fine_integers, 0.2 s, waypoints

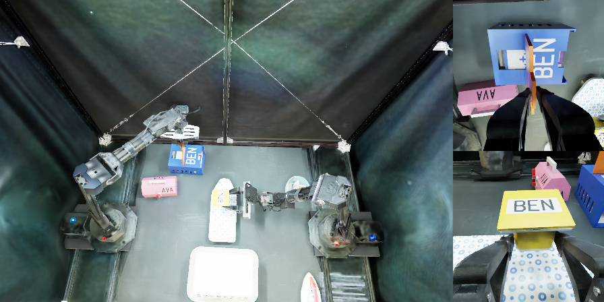R 111 -6 86, 2 98 -18, 100 -2 0, 44. L 311 178 197, 4 -2 -100, 0 -100 2, 4. Camera -220 6 1255, 43 -1 -90, 2 -100 2
11141,-562,8643,-13557,-13309,-11327,4380,31136,17785,19732,31254,-49,588,415

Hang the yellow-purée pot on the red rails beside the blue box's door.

15364,86,7821,-13769,-13319,-11182,2817,31219,18103,19274,31370,78,541,0
